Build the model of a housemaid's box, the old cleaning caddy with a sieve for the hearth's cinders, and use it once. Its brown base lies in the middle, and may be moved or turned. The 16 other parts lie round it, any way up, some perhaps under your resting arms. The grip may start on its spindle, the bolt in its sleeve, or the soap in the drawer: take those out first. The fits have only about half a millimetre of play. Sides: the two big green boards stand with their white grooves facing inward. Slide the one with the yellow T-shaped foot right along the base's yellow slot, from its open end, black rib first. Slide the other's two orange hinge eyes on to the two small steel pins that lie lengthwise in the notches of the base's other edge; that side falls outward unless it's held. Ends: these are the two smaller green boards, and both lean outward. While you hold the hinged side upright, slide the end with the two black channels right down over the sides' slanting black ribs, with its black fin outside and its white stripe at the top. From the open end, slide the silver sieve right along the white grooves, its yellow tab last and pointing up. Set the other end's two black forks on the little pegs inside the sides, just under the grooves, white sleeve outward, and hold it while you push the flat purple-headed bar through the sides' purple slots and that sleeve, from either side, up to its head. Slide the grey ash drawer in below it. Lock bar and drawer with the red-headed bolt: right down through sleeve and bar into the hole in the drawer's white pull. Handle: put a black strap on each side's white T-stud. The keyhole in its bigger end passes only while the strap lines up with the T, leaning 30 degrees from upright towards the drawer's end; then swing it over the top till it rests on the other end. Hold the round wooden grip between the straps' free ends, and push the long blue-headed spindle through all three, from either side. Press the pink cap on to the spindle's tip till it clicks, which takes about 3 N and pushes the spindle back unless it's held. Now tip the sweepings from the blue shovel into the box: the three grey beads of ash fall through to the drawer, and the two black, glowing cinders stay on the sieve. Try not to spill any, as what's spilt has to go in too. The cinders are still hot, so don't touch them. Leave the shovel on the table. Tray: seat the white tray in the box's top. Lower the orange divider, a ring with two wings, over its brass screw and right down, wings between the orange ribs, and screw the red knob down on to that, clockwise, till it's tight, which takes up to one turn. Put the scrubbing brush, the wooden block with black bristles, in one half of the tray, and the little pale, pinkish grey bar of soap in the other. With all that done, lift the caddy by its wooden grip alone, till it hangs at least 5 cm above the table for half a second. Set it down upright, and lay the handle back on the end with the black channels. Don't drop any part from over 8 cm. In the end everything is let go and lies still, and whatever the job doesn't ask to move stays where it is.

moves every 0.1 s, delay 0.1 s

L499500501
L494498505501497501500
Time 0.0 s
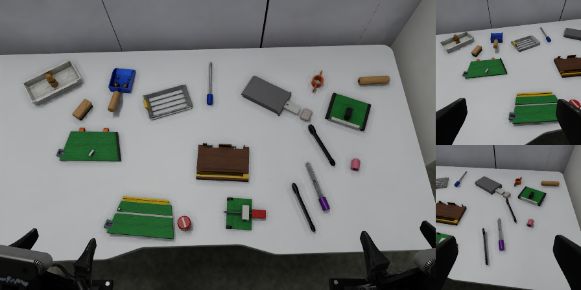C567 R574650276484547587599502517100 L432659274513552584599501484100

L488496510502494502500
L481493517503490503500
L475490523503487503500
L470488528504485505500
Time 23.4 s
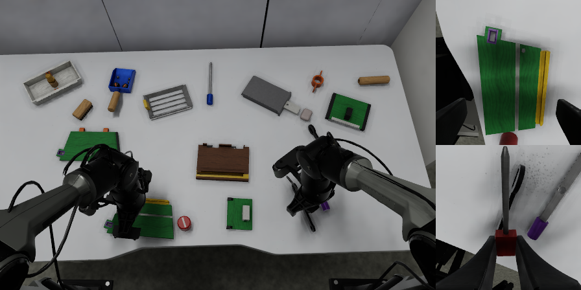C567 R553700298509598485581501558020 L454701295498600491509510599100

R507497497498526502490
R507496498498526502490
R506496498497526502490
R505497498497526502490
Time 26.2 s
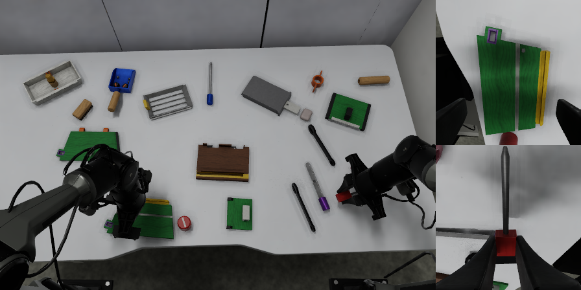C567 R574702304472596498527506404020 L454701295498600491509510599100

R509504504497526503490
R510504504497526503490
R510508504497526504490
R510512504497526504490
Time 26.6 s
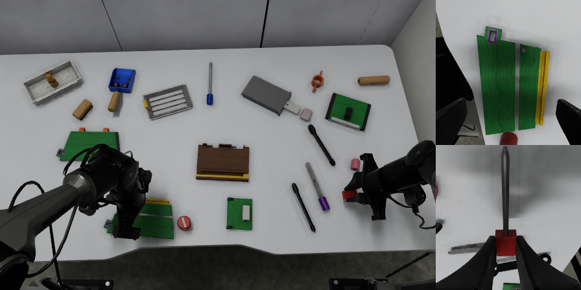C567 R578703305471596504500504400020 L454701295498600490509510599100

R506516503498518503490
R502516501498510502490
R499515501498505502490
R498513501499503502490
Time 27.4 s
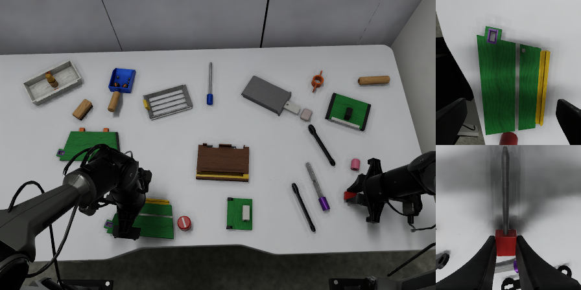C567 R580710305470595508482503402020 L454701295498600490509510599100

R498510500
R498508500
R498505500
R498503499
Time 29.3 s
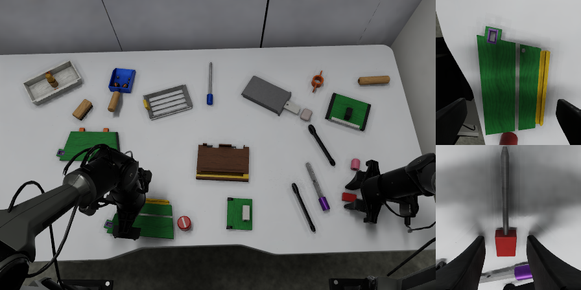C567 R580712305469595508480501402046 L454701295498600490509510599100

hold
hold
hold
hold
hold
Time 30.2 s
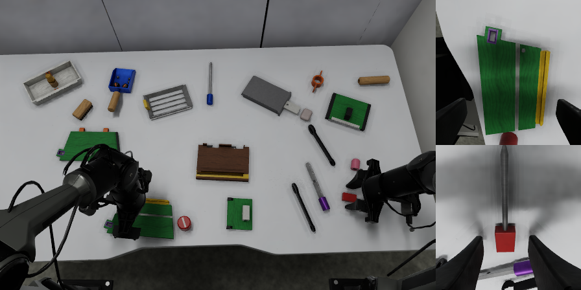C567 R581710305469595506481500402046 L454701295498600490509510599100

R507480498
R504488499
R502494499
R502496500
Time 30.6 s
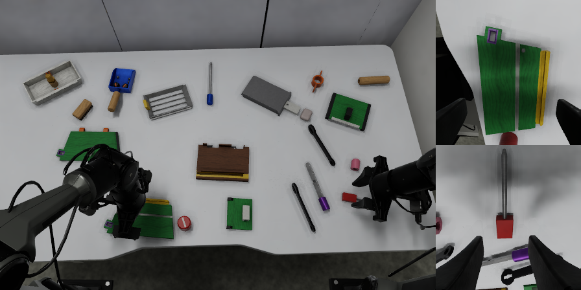C567 R582705305469595506481500402046 L454701295498600490509510599100

R503496501
R503497501
R502497501
R502497501
R502497500
R502497500
R502497501
R502497501
R502497501
R502497501 L500500499
R502497500
R502497500
R501498500
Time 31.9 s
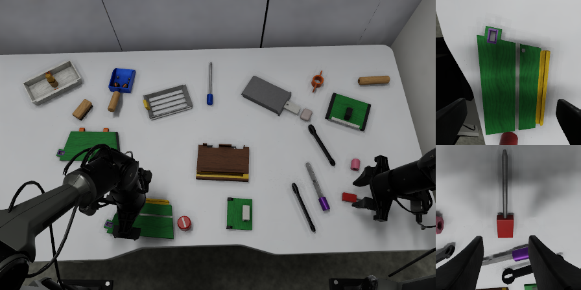C567 R582705305469595506481500402046 L454701295498600490509510599100

hold
hold
hold
hold
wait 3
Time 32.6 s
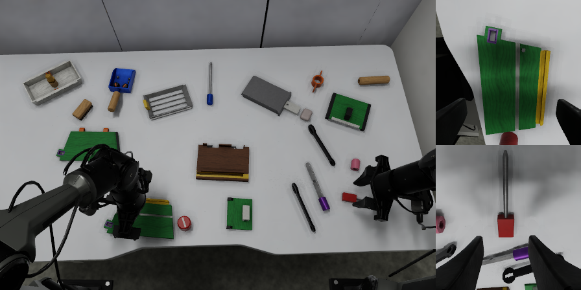C567 R582704305469595507481501402046 L454701295498600490510510599100

hold
L500509499
L500517499
L501521500501500500500
L501520500
L501517500
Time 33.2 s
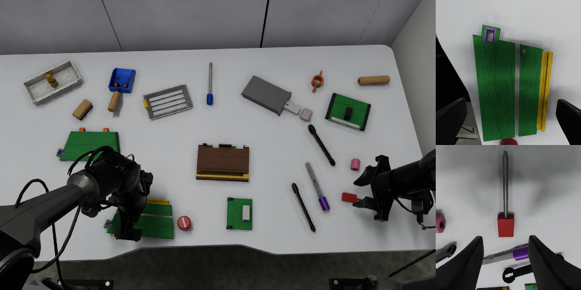C567 R582704305469595507481501402046 L454705294498600491510509599100

L500515499
L500514499
L500510499
L500509499
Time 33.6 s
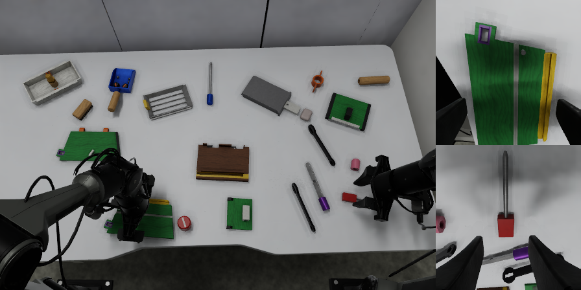C567 R582704305469595507481501402046 L455709295498600492509508599100

L499510498
L499512497
L499509498
L500506498
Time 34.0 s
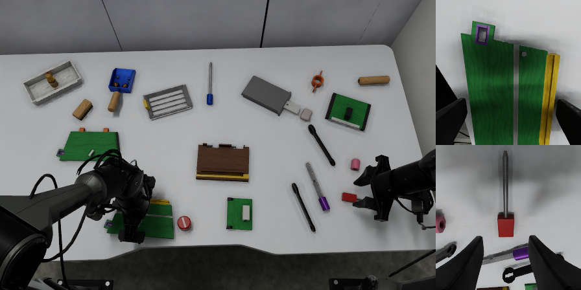C567 R582704305469595507481501402046 L455711294498600492509508599100

L500504499
L499504499
L499504499
L499503499
L499503498
L499503499
L499503499
L499503499
L499503498
L499503499
L499503499
L499503499
L500502499
L500502499
L499502499
L499502499
L499502499
L499502499
L499502499
L500502499
hold
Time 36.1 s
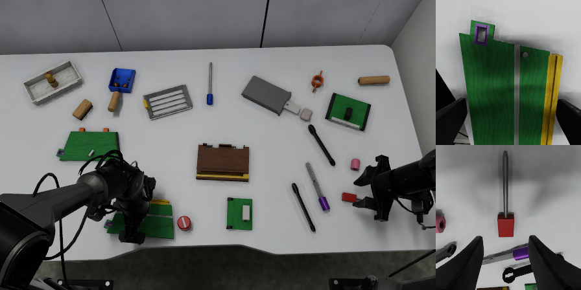C567 R582704305469595507481501402046 L455712294498600492510509599100

hold
hold
hold
L500500500500500500460
L500500500500500500460
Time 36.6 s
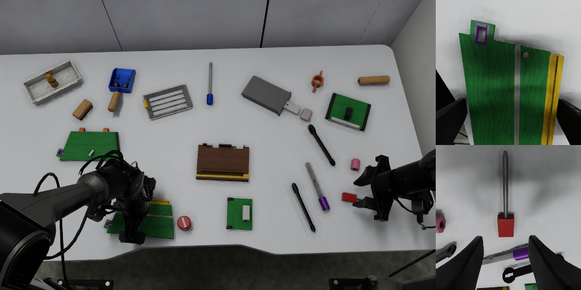C567 R582704305469595507481501402046 L455712294498600492510509599095

L500500500500500500460
L500500500500500500460
L500500500500500500460
hold
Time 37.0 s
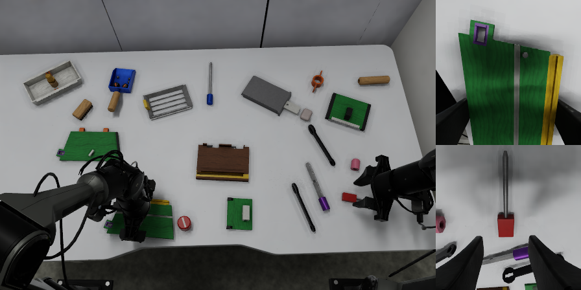C567 R582704305469595507481501402046 L455712294498600492510509599091

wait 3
R502501505504495495484
R503502509507490489484
R505501515510487485491
R505500519511485484500
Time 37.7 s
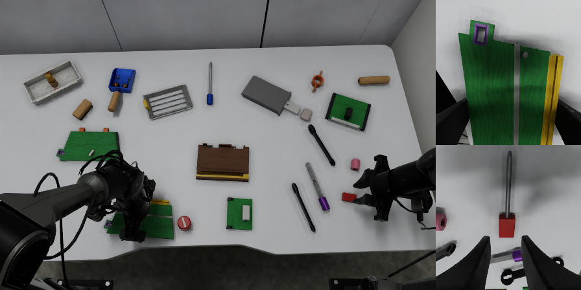C567 R583704306473596508486504401031 L455712294498600492510509599091

R504498522513485484500
R503496523514486485500
R500494525515486486500
R499492526515485486500
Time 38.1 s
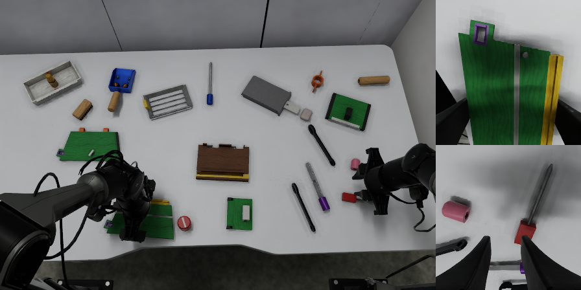C567 R583703312488598519507520402031 L455712294498600492510509599091

R495490527515485487500
R493488528516485488500
R488485528517484490500
R484483528518484491500
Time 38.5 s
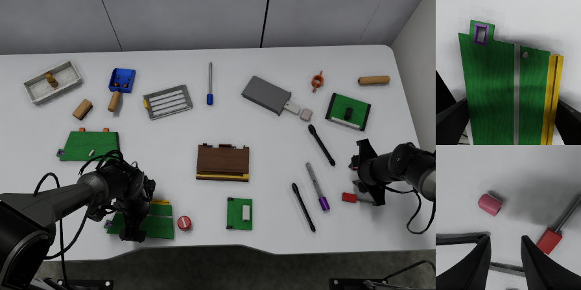C567 R582701318496595530523530408031 L455712294498600492510509599091

R480482527518483491500
R478481526519483492500
R476481526519483492500
R475481526519483493500
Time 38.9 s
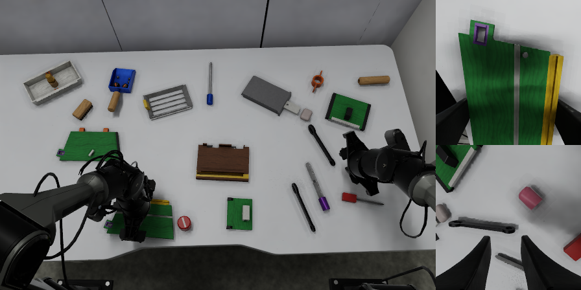C567 R576696325497589546541543420031 L455712294498600492510509599091

R473482525519483494500 L500487501
R471482524519482494500 L500474501
R471484522518483495500 L512470509502499495490
R472484520517484496500 L524471520504498491490
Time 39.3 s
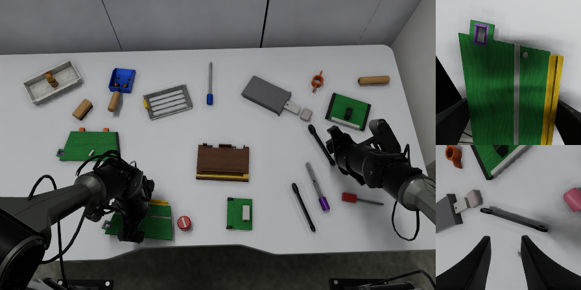C567 R568692332492580560557553437031 L454709293498600490510510599091

R476487516514487497500 L528478523504497490490
R476489513513487498500 L531481526505497488490
R474489511513487498500 L533484528505497487490
R471489510513487499500 L535486530505497487490
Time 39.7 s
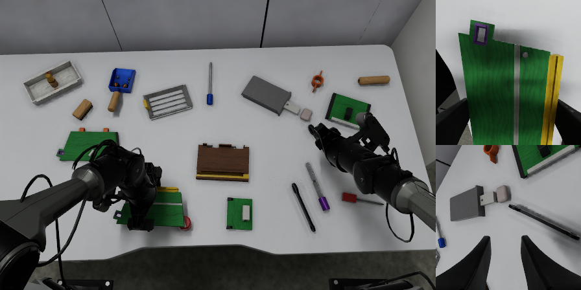C567 R561688336486571569566558453031 L463703300509599495507505600091

R469489508512486500500 L536486534506497486490
R467489506512486500500 L536484536507497486490
R467489504512486500500 L536483536508497486490
R466488502512486501500 L535482536508496486490
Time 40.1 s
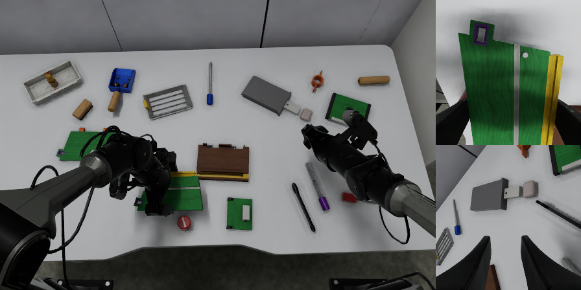C567 R551685337475562575572563472031 L475699309524597500504499600091

R466487501512486502500 L534481537508496486490
R465487500512486502500 L534480537509496486490
R464487497512486503500 L533478538509496486490
R464487495511486503500 L532476538509496486490
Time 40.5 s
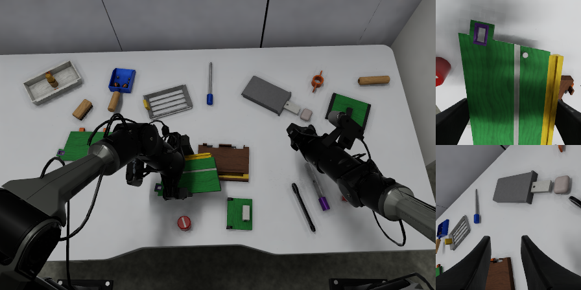C567 R543682337466554577574566487031 L484696317536593505500494600091

R464486494511485503500 L531475538509496486490
R464486492511485503500 L530474539509496486490
R464486490511485504500 L529473539510495486490
R466487489510486504500 L526473537509495487490
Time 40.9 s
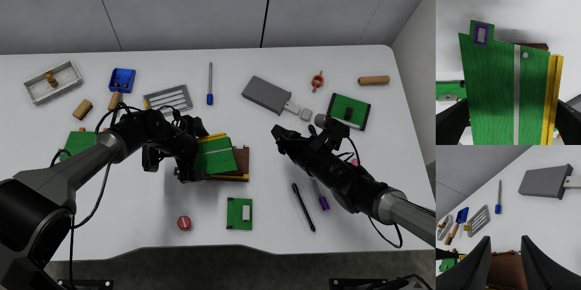C567 R534678335453545576572569504031 L494691327548587513496488599091

R474490492508489503500 L519477529508496490490
R477491492507491503500 L515479526507497491490
R480492492506492503500 L513480524507497492490
R481492492506492503500 L512480523507497493490
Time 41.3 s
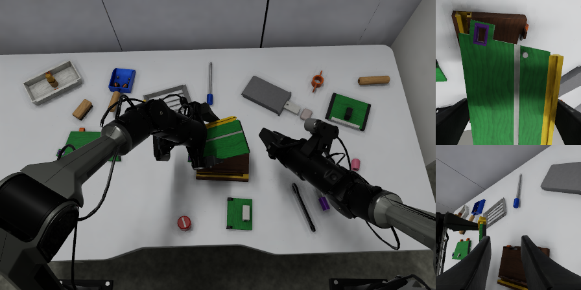C567 R527675332444538574569571516031 L500687334556581519491483598091

R483492494505493502500 L510480522506497494490
R484493494505493502500 L508481519506498494490
R485494495504494502500 L507483517505498495490
R487494495504494502500 L506484516505498495490
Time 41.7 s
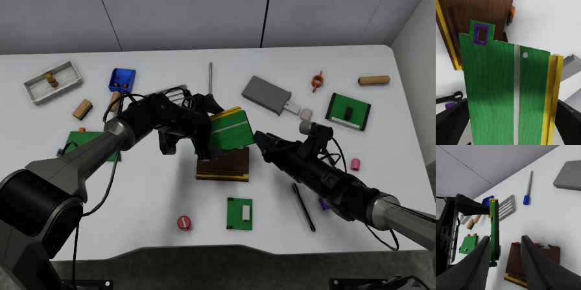C567 R523674330440534572567571522031 L503684338559577523488481597091

R487495495504495502500 L506484516505498496490
R487496495504495502500 L505484516505498496490
R488496496503495502500 L505484516505498496490
R491496498503496502500 L503486513505498496490
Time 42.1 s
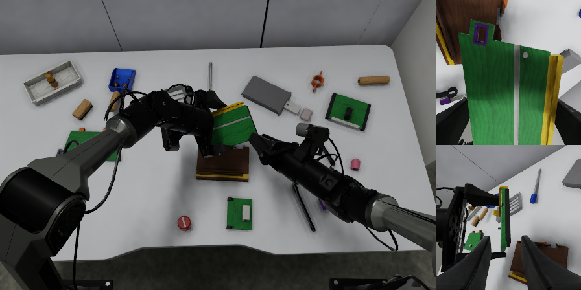C567 R521673329437532571565571526031 L505683340561575524487480597091

R493497498502497501500 L502487511504498497490
R493497499502498501500 L501488510504499498490
R494497499 L500489509503499499490
R494498500 L500489509503499498490
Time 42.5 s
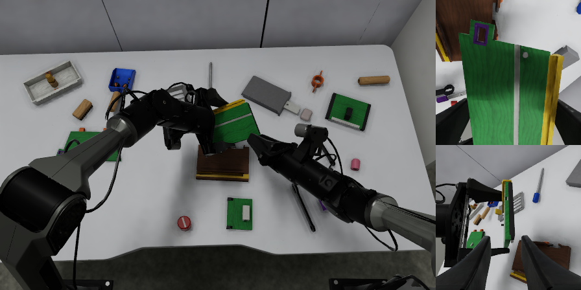C567 R520672328436532570565571527031 L506682341562574525486479597091

R495498500 L500489508503499498490
R495497500 L499489508503499499490
R495497500 L499489508503499499490
R495498500 L500489508503499499490
R495498500 L500489508503499499490
R495498500 L500489508503499499490
R495497500 L499490507503499499490
R495497500 L499490507503499499490
R495498500 L499490507503499499490
R495498500 L499490507503499499490
R495497500 L499490507503499499490
R495498500 L499490507503499499490
R495498500 L499491507503499499490
R495497500 L500492506
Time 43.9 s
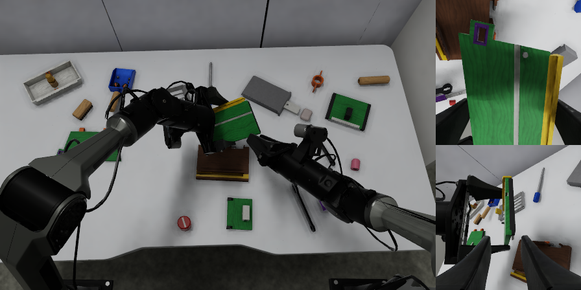C567 R520672328436532570565571527031 L506682342562574526485478596091

R495497500 L500494504
R495498500 L500495502
R496498500 L500496502
R496498501 L500496502
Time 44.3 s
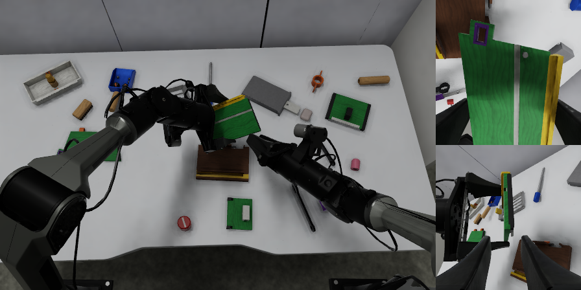C567 R520672328436532570565571528031 L506681343563573527485477596091

R496498500 L499496502
R496498500 L499496502
R496498501 L500496502
R496497500 L500496502
R495497500 L500496502
R496498500 L500496501
R496498500 L500496501
R496497501 L500497501
R491501507 L500497501
R487504511 L500497501
R484504514502500501500 L500497501
R484500514503500501500 L500496501
R486498513503500501500 L500497501
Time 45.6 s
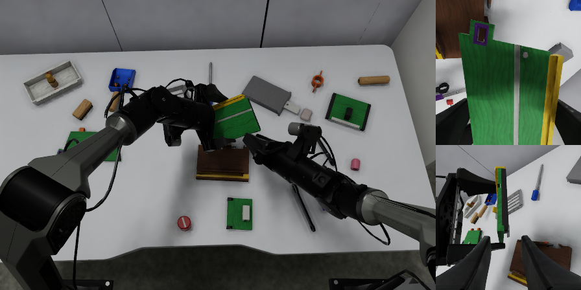C567 R517676331436534569566571526031 L506681343563573528485477596091

R487497511503499502500 L500497501
R488498509503499502500
R488498508503499502500
R488496509503499502500
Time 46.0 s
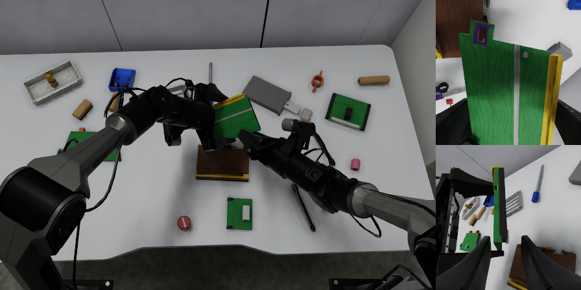C567 R515677333437534570566570526031 L506680343563573528485477596091

R488495509503499502500
R490495507503499502500
R492496504503499501500
R494495503503499501500
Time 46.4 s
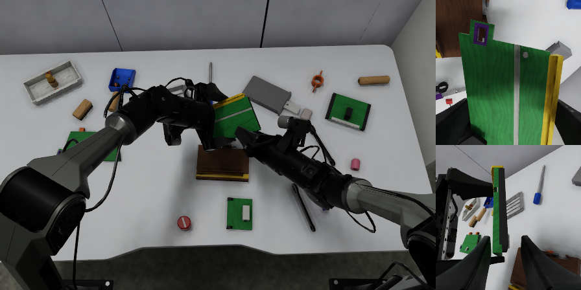C567 R514678335437534570566571526031 L506680344563573528484476596091

R494495503503499501500
R494495503503499502500
R494495503503499502500
R494494503503499502500
R494494503503499502500
R494494503503499501500
R494494503503499502500
R494494503503499502500
R494494503
R494494503
R494494503502499502469
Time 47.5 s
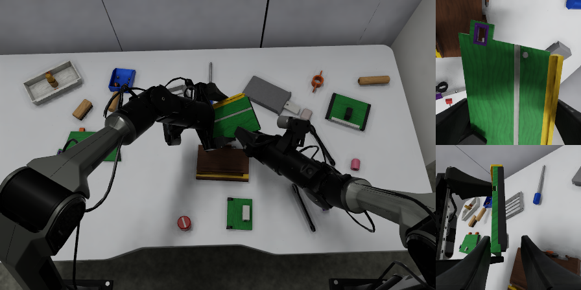C567 R514678335437533570566570526031 L506680344563573528484476596091

R494494503502499502469
R495495503502499501483
R499499502501500500495
R499499502501500500495
